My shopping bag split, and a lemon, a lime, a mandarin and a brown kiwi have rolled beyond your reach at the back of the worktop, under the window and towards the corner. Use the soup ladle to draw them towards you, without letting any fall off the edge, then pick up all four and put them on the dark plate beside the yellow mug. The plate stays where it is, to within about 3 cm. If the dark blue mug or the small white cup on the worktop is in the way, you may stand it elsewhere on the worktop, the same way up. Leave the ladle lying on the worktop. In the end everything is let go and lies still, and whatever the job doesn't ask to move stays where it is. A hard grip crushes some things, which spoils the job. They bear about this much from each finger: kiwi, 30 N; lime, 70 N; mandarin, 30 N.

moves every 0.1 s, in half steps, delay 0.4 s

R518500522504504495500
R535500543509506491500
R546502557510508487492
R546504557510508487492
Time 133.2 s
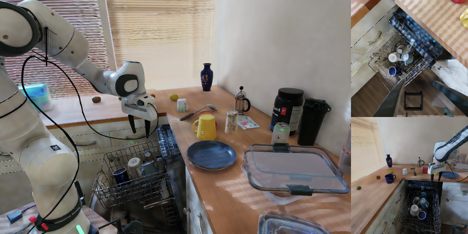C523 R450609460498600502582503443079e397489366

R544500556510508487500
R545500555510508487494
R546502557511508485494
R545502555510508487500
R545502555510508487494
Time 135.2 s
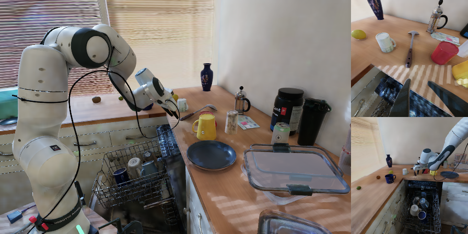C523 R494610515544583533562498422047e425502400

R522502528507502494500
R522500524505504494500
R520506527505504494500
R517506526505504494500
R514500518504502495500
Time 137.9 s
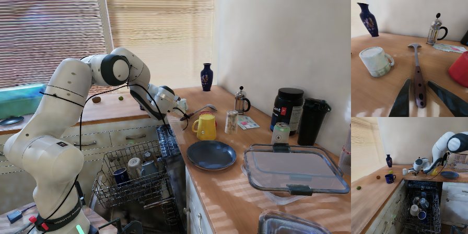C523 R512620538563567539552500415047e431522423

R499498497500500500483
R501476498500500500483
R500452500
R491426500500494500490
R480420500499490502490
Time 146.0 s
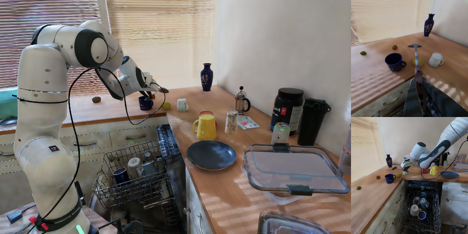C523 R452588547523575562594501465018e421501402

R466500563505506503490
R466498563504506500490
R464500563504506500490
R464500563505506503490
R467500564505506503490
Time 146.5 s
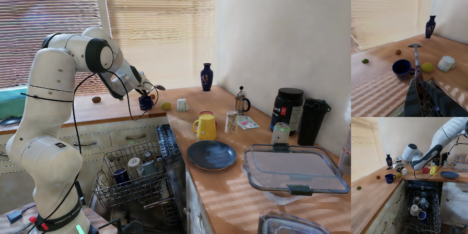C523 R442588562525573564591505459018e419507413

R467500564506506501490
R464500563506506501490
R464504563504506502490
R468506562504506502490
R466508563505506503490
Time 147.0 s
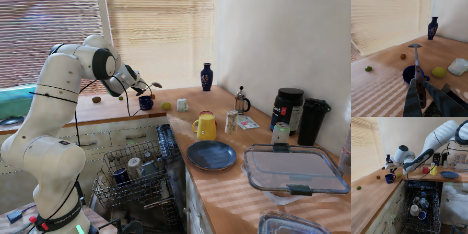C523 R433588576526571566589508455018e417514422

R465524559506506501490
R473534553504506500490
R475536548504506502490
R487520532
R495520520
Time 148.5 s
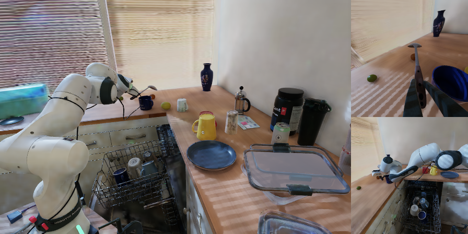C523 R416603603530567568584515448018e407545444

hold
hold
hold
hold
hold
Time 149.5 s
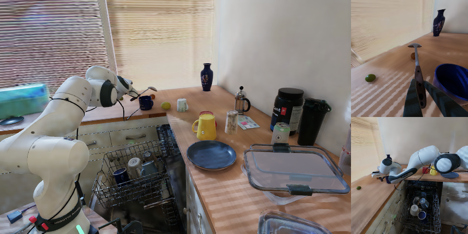C523 R416605604531566568584515448018e406548445

R485556484497500505490
R475536473
R462504453497502501490
R456494444497504501490
R455494441497504501490
R459498443
R459498443497504501490
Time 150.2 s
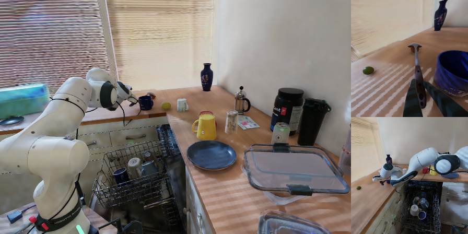C523 R412615601529568567583516447018e405548444

R457496442
R459494443497504501490
R459496441
R461498442497504501490
R459496443
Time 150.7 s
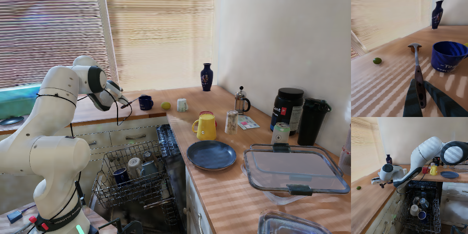C523 R400614587530570565582515445018e399532438

R459496443497504501490
R459496441498504504490
R463496443
R460494444497504501490
R459496443
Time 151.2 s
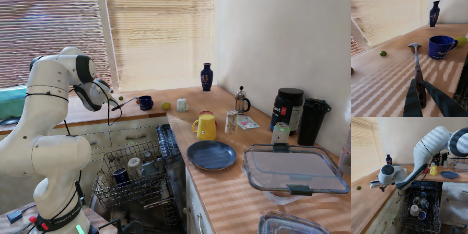C523 R387613574531571563581515443018e393521430

R464496450
R477498460
R489498473
R486496473
R481492471
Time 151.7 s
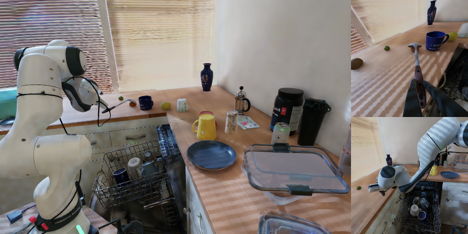C523 R375612560532573561579515441018e389513423

R494460484e492480474
R509434500e500478471
R516432527498492499490
R514454544495482496490
R510488562495474496490
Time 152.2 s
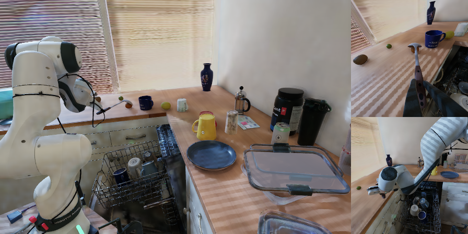C523 R370610554532573561579515441018e388510419

R510502569495470496490
R505508569494468495490
R507504570494468495490
R505500569495468496490
R505502569495468496490
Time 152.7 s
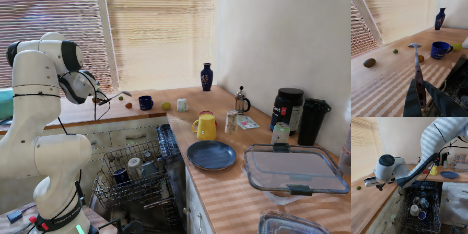C523 R373598564525572564588511453018e390510420

R506502562495472496490
R503500555497476496490
R501502540497482496490
R500502522496490498490
R502500519498492499490
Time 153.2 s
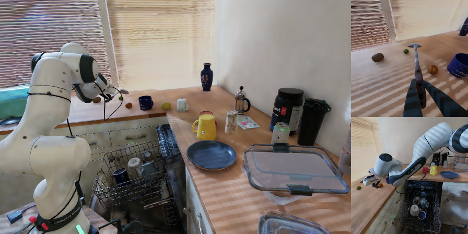C523 R375599580512574566598504478018e396520430

R500498520498490499490
R501500521498490499490
R502504519498492499490
R498500514498492499490
R500500513497494501490
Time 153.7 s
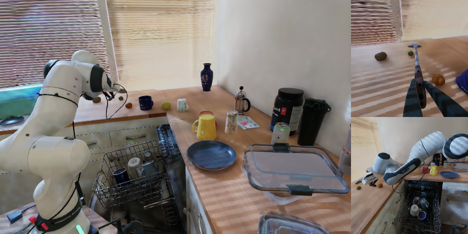C523 R375599590504575566600500494018e401529437

R502500514497494501490
R502502514498492499490
R498502508
hold
hold
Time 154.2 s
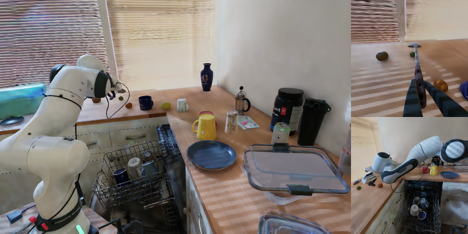C523 R376599595500576565600499501018e402535440

hold
hold
hold
R502528496502500501490
R504558495506498501490
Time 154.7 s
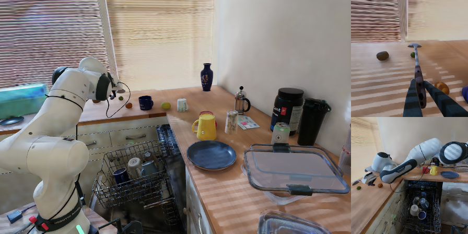C523 R376599596499576565600498504018e403538441

R505572498508496502490
R505550476506498501490
R504522453
R502500430
R505500425
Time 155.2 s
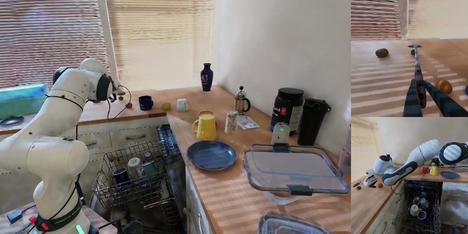C523 R377607595498575566600499505018e404537440

R506502427
R506502427
R506500427
R504500427
R504500427
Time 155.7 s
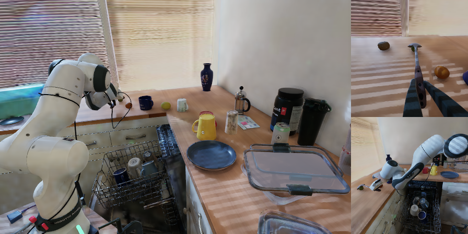C523 R378612584497574567600499506018e405528436

R503500428
R505498429
R505500429502498501490
R506500427
R505500429
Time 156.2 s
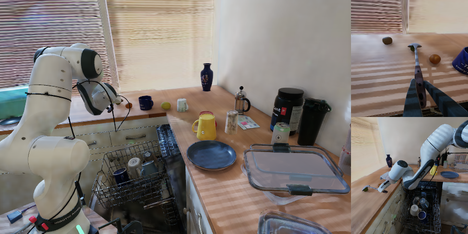C523 R379612563497574567600499506018e402514425

R502498439
R499496451
R503500461
R504500464
R502488477e492484474
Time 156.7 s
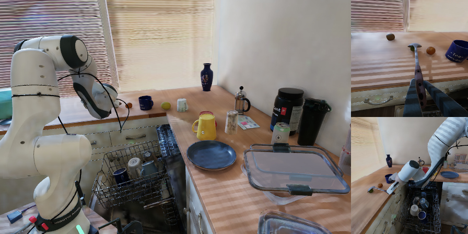C523 R381612546496574567600499507018e396506416

R500474487e532476469
R502462501
R498458510
R491452524e557488483
R491462518498498499490
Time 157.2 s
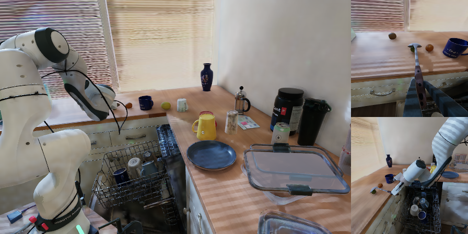C523 R380610536496574568600499506018e386503409

R478476532498494499490
R462492548498492499490
R452498564500492500490
R458496566500494500490
R460496561500494500490
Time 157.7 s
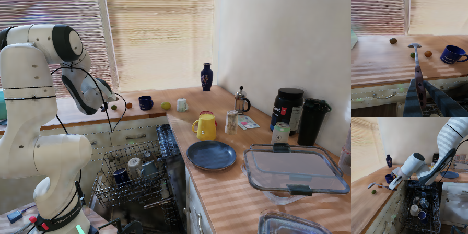C523 R379600539496574568600498507018e399499404

R458498560499492502490
R456498561499492502490
R459496563500492500490
R457496562500492500490
R455498563500492500490
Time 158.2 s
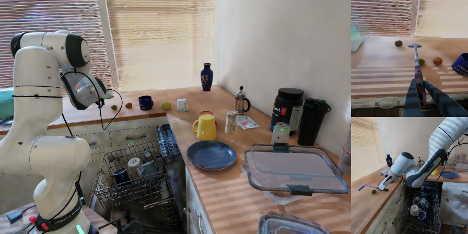C523 R370599552492574567599498513018e399503412

R459498563500494500490
R457496562500494500490
R456496561500492500490
R457496562499492502490
R461498559499494502490
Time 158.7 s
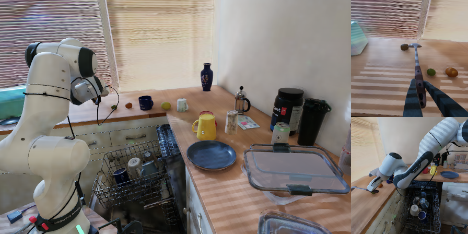C523 R357598568487574566598498522018e399514424

R475498539
R479498530500496500490
R481498526
R478498532500496500490
R483500527
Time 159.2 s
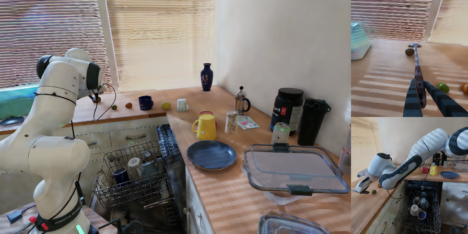C523 R347597582483575564596499527018e397526434

R484500519
R490500517500498500490
R490500515
R490500515
R489500515500498500490
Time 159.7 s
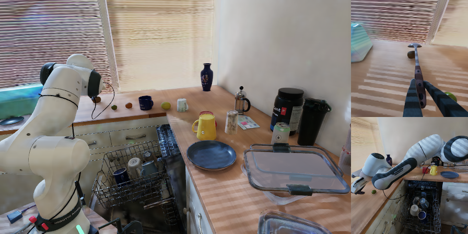C523 R343597588481575564595499530018e395533438

R487500514
R495500511
R499500506
hold
hold
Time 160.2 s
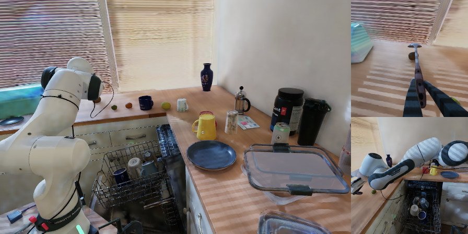C523 R340597591480575563595498532018e393537441

R497528501
R496554500499500502490
R498570495500500504490
R504562491
R516530466
R524506445
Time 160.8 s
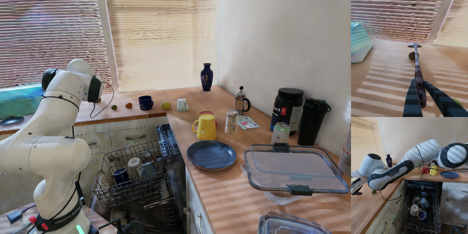C523 R340600592480575562595499532018e393539441

R531494426
R532498427
R527506433502498501490
R526504435
R528500431
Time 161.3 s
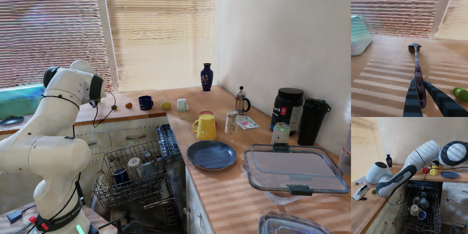C523 R343610584478575563595501532018e396535440

R531498430
R528498431
R529500434500498500490
R527502433
R527500433
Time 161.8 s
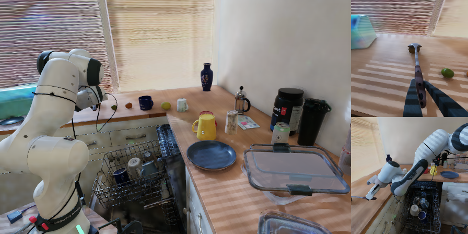C523 R349610569478575563594501533018e401521431

R528500431
R529498434
R529498434500498500490
R527500433
R527500433
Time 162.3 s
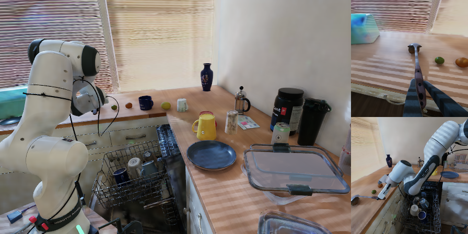C523 R357610550477575562594500534018e404510420

R527498433
R525498432
R518498458
R509498471
R506498478
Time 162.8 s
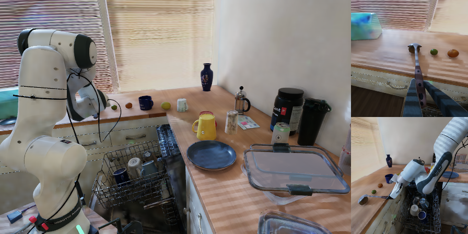C523 R365610533477575562594500535018e406502409

R508482477
R508466484
R499458497
R497454505
R497466505
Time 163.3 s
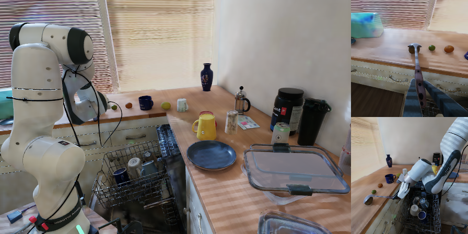C523 R368609524477575562594500535018e408498402

R497458507
R497454507
R497468507
R499490502
R496502498
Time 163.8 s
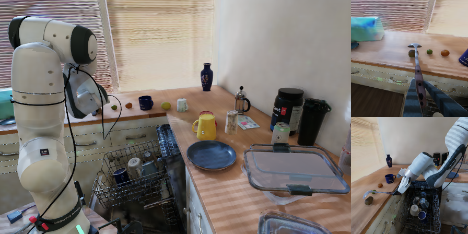C523 R369600523477575562594500534018e413496396

hold
hold
hold
hold
hold
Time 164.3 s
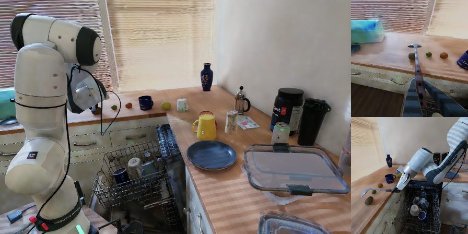C523 R369595524477575562594500535018e418496394

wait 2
R476508518502488501490
R454516536503478504490
R447522546502476505490
R458520547504478502490
R456516546504478500490
R445518545504478502490
R449518547504478502490
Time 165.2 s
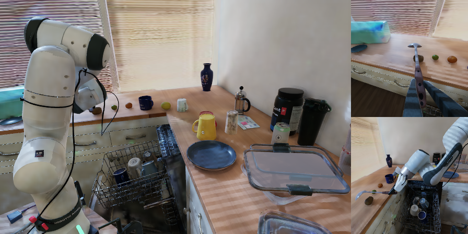C523 R363596527470574561591501542018e421499399

R453520548504476502490
R448518544504476502490
R449516547504476502490
R450516545504476502490
R447514546504478502490
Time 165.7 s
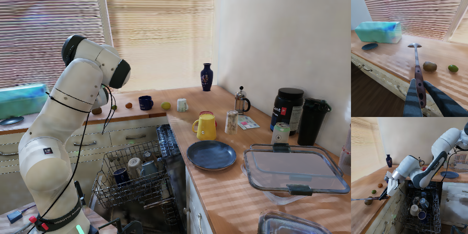C523 R349602539455571555578501562018e433517417

R450520545503478504490
R449526542504478502490
R452526541504478502490
R471538528502488501490
R488548512
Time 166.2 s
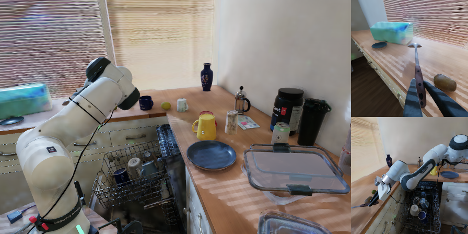C523 R335607551443568546563500578018e437538431

R501544503
R501532503
R499512502500498500519
R499500502500498500519
R502494501500500500514e496490498
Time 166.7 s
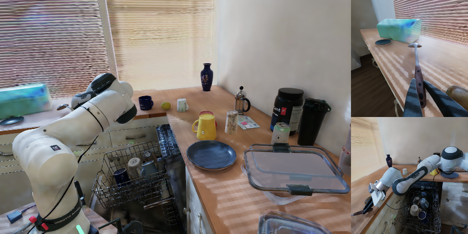C523 R327618557437567539553500585018e433554439

R501496498e496488498
R503470499502498496500
R504446502501498494500
R515444505501490483510
R523462507501482474510
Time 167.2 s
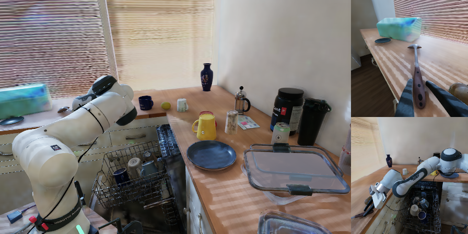C523 R327620557436566539552500585036e433555439

R526480510500480471514
R524486514503480470510
R523486513503480470513
R524486514503482470509
R529488514503482470510
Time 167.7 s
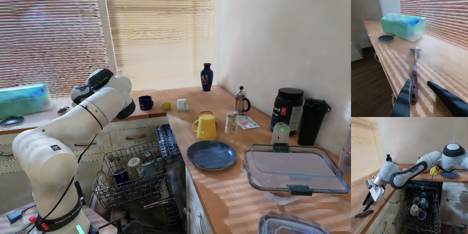C523 R331610558442574535543492590047e431548438

R527490513503480470506
R526494515503480470507
R529494518504482469505
R529496518504482469505
R530496516503480470500
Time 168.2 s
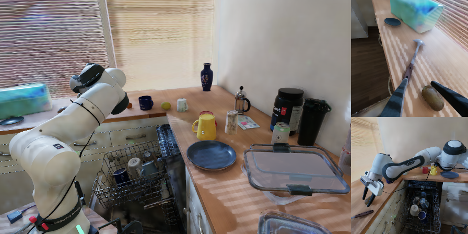C523 R337607561458586528522480596067e424544440

R528498516504482473500
R524500514504486478500
R519500511502488481500
R513496506501494489500
R510496507502496490500
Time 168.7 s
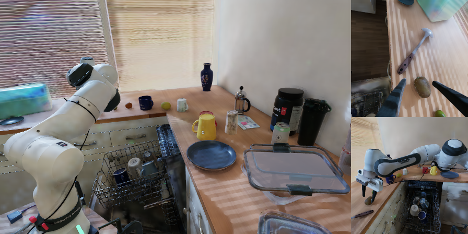C523 R345606565477594524497474597074e414543442

R513498506503492488500
R516500508502492486500
R514496509502492487500
R512496508502494487500
R506496505501498494500
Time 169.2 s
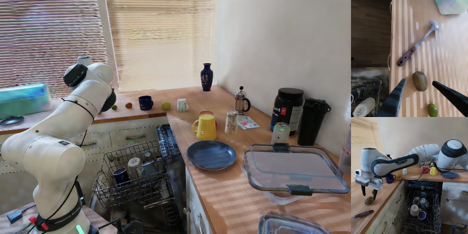C523 R348607567487596524485474595074e409543443

R503496504
hold
hold
hold
hold
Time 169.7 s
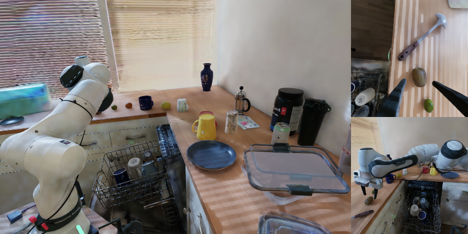C523 R351607568494597525478475594074e405544443

R495524511
R491552524
R490552526
R494538522503500499495
R500522513501500498495
R501518507500500500490
R499512506500500500490
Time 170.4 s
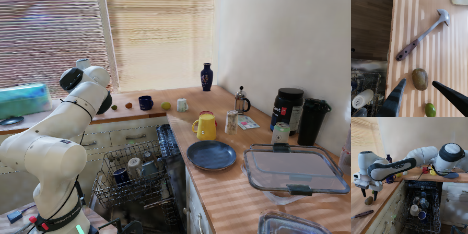C523 R350614571494597524478475594074e403547445

R501496503503500499490
R502494501501500498490
R501500498500500500490
R500502500500500500490
R500500500500500500490
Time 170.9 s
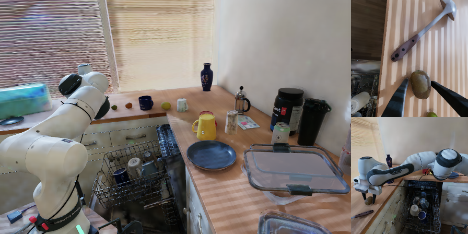C523 R349619573494597525478475594060e399553446

R500500500500500500490
R507472494500504500490
R515442487500506500495
R539422461499518502495
R556428438497528505495
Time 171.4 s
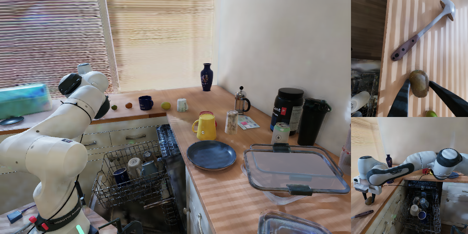C523 R350619573495597525477475594050e400551446

R570444427497530505505
R566446430500530504500
R559440431498530504500e550408433
R558438430498530504500e535410426
R564438431498532504500
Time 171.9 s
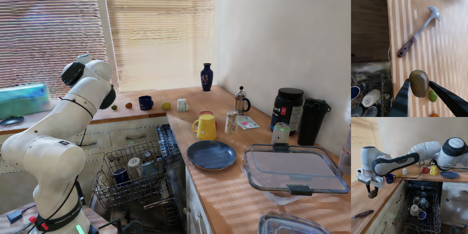C523 R359604565497597525494475597050e410538440

R565444433498532504500
R561444432499530506500
R562440434500530504500
R536464457499516502500
R505490485
